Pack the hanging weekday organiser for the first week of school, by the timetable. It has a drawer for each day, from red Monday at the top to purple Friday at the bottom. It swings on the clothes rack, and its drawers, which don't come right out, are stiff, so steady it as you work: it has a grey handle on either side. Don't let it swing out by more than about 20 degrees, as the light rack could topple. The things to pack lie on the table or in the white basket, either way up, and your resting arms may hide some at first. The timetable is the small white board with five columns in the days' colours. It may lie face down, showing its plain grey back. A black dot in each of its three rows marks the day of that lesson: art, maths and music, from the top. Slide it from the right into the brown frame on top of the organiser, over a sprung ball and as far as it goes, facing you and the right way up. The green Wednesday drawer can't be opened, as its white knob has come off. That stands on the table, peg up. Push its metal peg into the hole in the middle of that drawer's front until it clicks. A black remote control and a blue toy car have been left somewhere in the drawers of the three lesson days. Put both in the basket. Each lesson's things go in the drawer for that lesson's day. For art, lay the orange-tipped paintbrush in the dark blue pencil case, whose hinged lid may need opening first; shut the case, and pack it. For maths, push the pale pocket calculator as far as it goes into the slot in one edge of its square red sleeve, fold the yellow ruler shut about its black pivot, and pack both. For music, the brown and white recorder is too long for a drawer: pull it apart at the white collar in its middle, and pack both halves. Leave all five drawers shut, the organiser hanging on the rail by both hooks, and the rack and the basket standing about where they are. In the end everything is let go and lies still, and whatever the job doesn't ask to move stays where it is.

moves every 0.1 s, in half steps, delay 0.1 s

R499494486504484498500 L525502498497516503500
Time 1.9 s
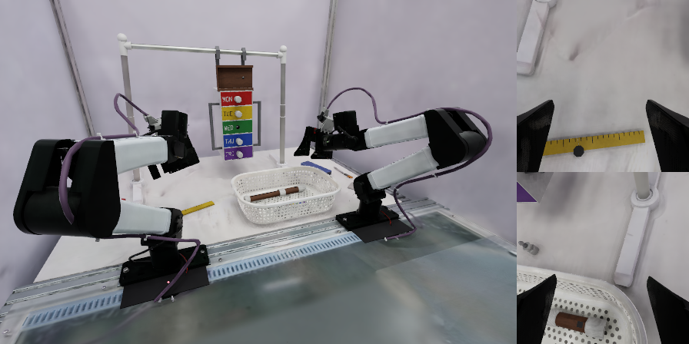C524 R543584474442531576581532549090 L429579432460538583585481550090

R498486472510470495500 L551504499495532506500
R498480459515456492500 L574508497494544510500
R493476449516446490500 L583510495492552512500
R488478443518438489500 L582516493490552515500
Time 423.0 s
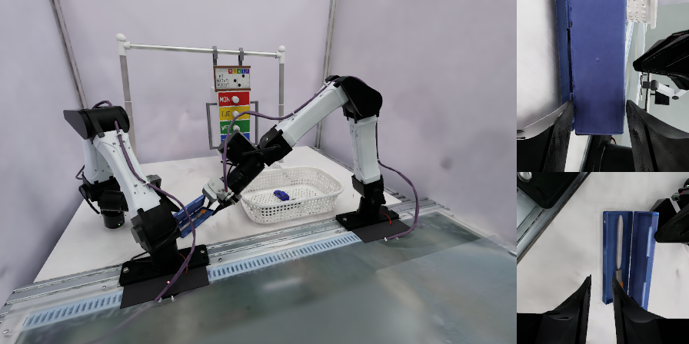C524 R463600395431569479429441539019 L438606403594525523529406484050

hold
L500498500
L500498500
L500496500
L497494500
L497492500
L497490500
L497488500
L496486502
L496484502
L489486507
L482488511503500505500
L479490516510500513500
L480492514511500518500
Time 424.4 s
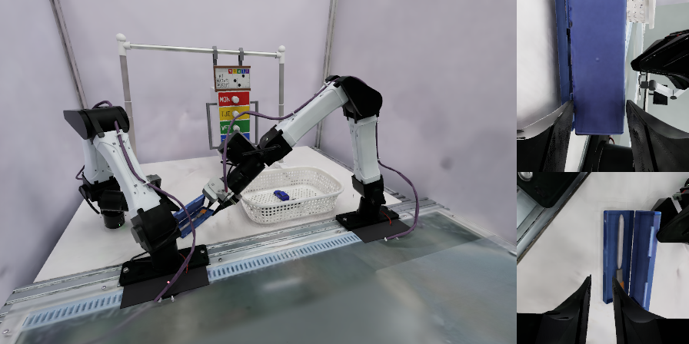C524 R463600395431569479429441539019 L438606403594525523529405485050

L480492514513500519500
L481492513516498524500
L480490514518500528500
L480490517521500537500
L475488521526500543500
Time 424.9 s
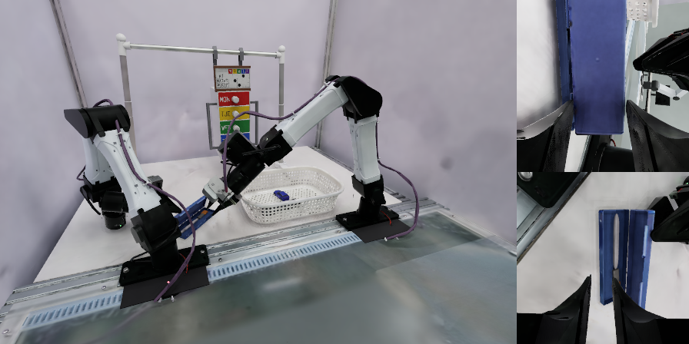C524 R463600395431569479429441539019 L440606401594526523530406485050

L471486525533500551500
L465488528537500558500
L465488528539500559500
L465490528539502562500
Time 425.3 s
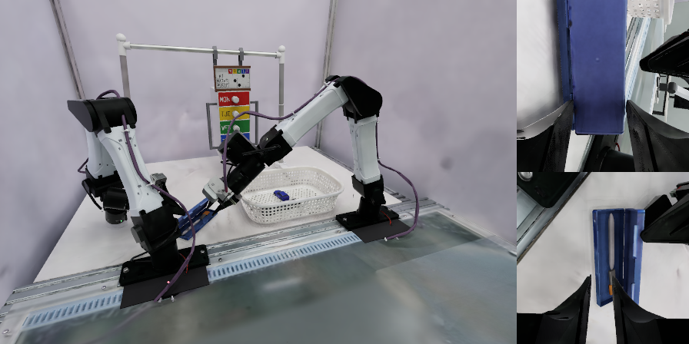C524 R463600395431569479429441539019 L442606400589538526544413478050

L465490528539502562500
L463490529539502565500
L461492530539502565500
L460492532539502565500
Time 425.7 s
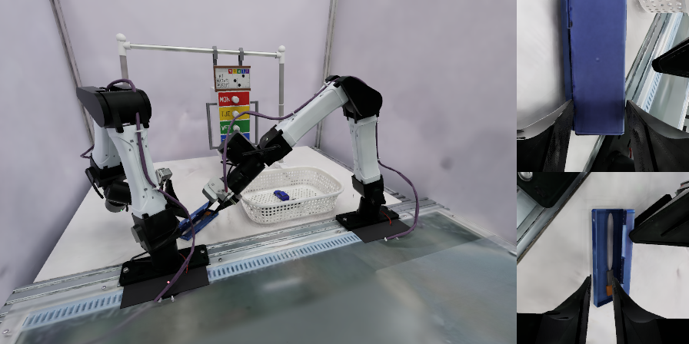C524 R463600395431569479429441539019 L444607399580551531559426468050

L459492530539502565500
L457492532539500565500
L457492532539500565500
L456492533538500566500
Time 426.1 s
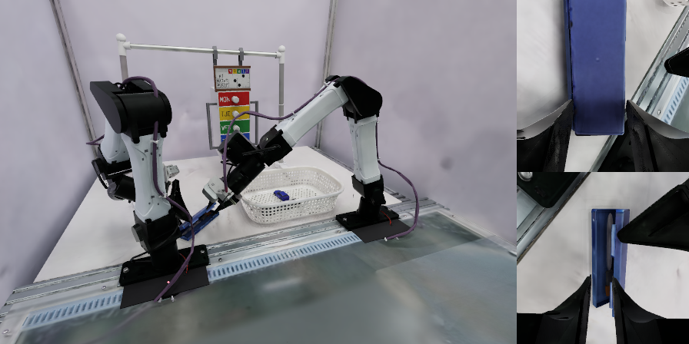C524 R463600395431569479429441539019 L446608398569562537572443460050

L453490534537500565500
L453488534538500564500
L453486534535498561500
L456486533533498560500
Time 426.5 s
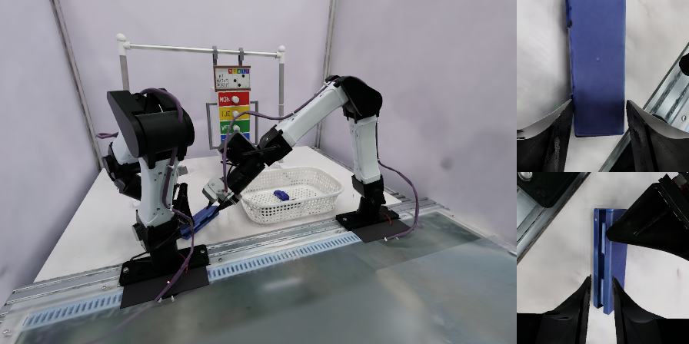C524 R463600395431569479429441539019 L446610398557569544580463454050

L454484532532496556500
L454484532530496551500
L454480532525494542500
L453476534520494535500
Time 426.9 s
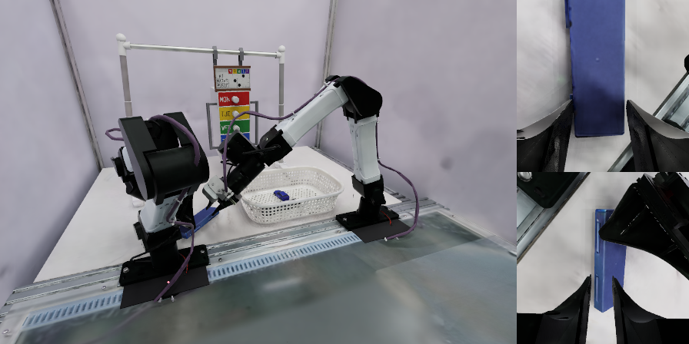C524 R463600395430569479430441539019 L447611398548573549584479450051

L452472535518494531508
L452470535518494528500
L452470535519494530500
L452468535519494530500
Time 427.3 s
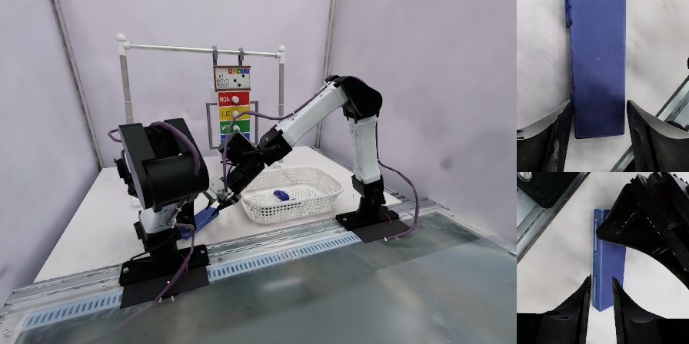C524 R463600395430569479430441539019 L447612398547574549584479450051

L456470533519496527500
L464470530516496521500
L481470526514500512500
L494472519512502502500
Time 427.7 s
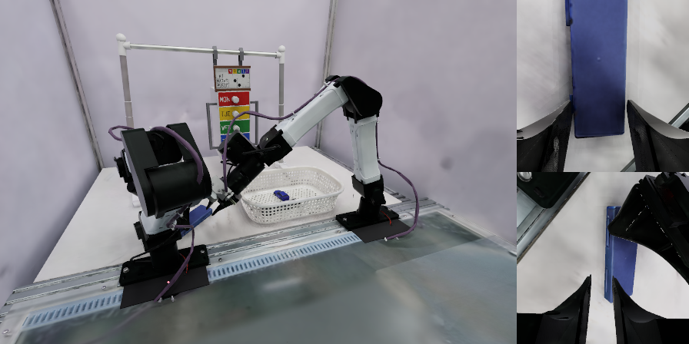C524 R463600395430569479430441539019 L440611401535578553588493452051

L505482512508502496500
L513492503504502493500
L517498499502504491500
L514498499502502491500
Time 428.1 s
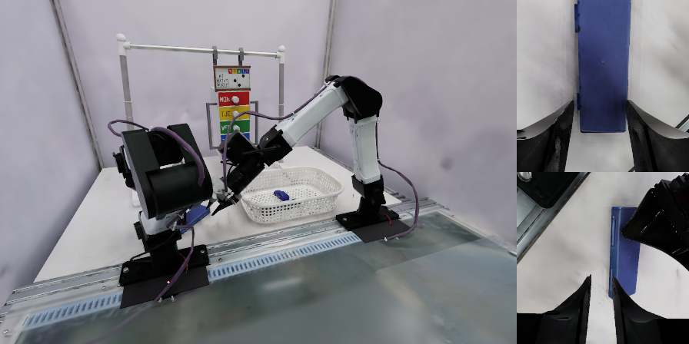C524 R463600395430569479430441539019 L439608402533576555588496452049

L513500498501502493500
L511502496500502494500
L507502495
L505504494
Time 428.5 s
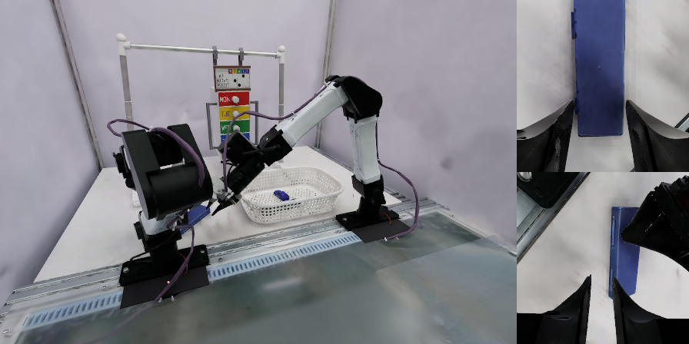C524 R463600395430569479430441539019 L440608403536575556587495451049

L504504493
L502504494
L501504496
L500504497
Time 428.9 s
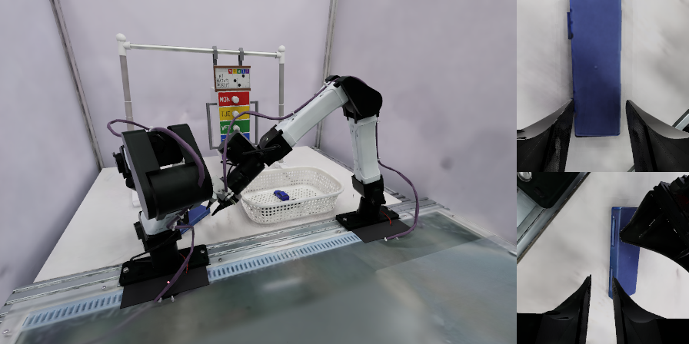C524 R463600395430569479430441539019 L441608402537575556587494451049

L500504497
L500504497
hold
hold
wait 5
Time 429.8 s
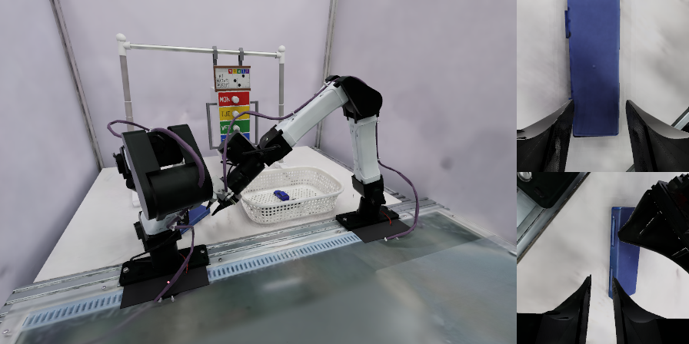C524 R463600395430569479430441539019 L441608402537575555587493451049

hold
R511470518491510508521 L493474505500500500514
R520440535483520514521 L491446508
R530416557475530523515 L500426531505490494500
R529396571470536529500 L510414556512484492490
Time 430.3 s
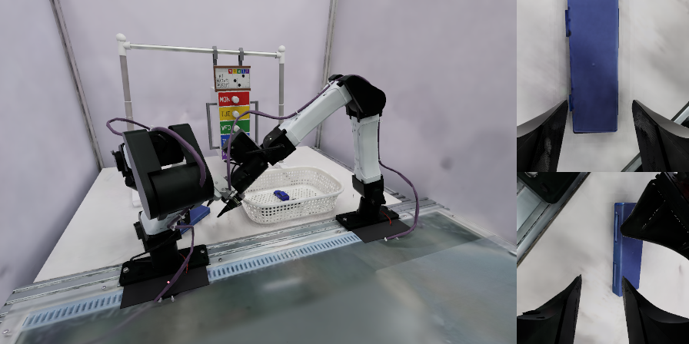C524 R466596397428566479433440544039 L440604403536575556587494451063

R527412586469538531500 L528428566513476485489
R527440589470536527500 L530434576517470483491
R523468572473528519500 L515438575517466486500
R524478568472524518500 L510436584520460488500
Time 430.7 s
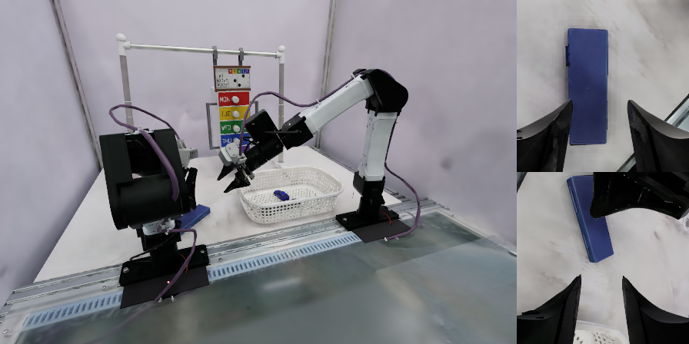C524 R472585411416553488452438562039 L447597409540570560588488455052

R524474568472520521500 L510434590522458487500
R524470562473518522500 L510432590525460489500
R524464568474520525500 L511428596527458486500
R523462566472520526500 L511424601529456488500
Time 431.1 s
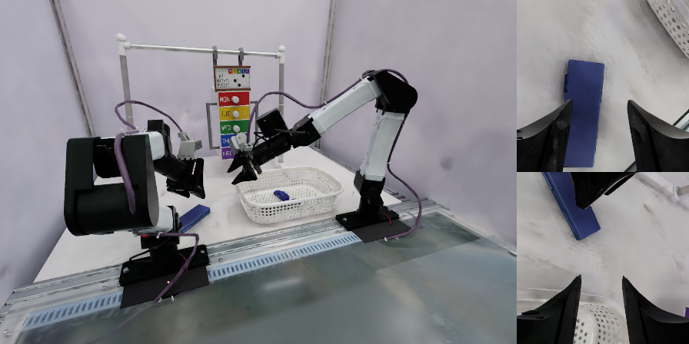C524 R476583422411545494465441573039 L452593417536566566592485465052

R522468561475518523500 L511426598529458488500
R524468568474518525500 L514422601530458486488
R524466568474518525500 L512418607534456484488
R524470562475516523500 L510416603537458484491
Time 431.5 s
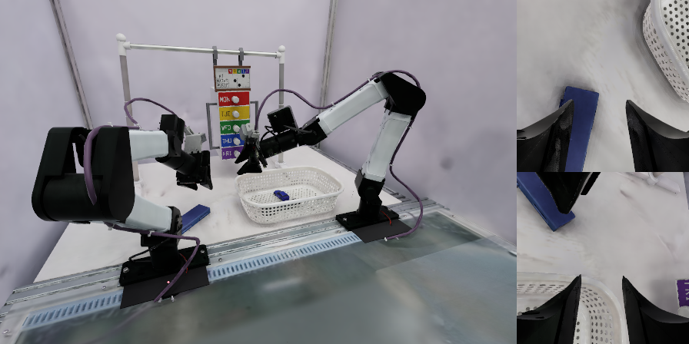C524 R481579434407536501481446582039 L456591425530562572595482477041

R527466564475516523500 L516412605538458483500
R527466564474516525500 L517410606540458481500
R526470559475516523500 L518410602538460483500
R527470564475516523500 L520410603541460480500
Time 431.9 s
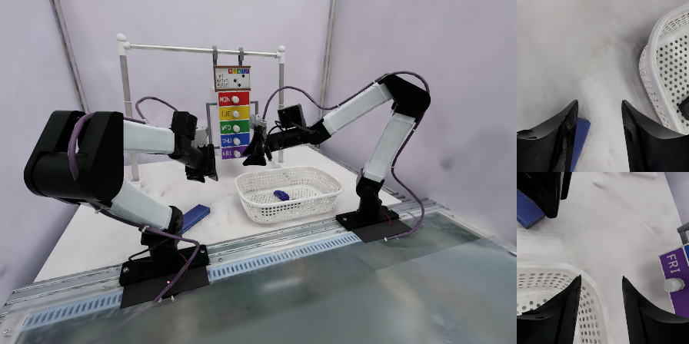C524 R486576446404527510497454589039 L460588434523557579597479487041

R528470566475516523500 L521408605542458478500
R526472562478516523500 L521410599541460480500
R531472566476516525500 L524410602542460478500
R529472564476516525500 L524406604543458477500
